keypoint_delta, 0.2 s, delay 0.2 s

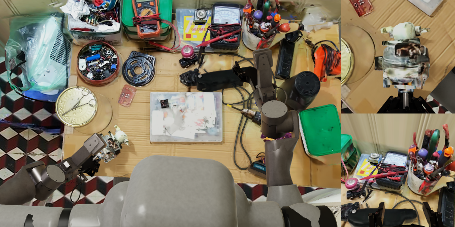R 241 1229 445, -13 57 81, 99 -2 17, 70. L -239 1361 166, 37 87 32, 64 1 -77, 8. Camera 1409, 0 97 23, 100 0 0

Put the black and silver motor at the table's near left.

L492528496493501504503502492
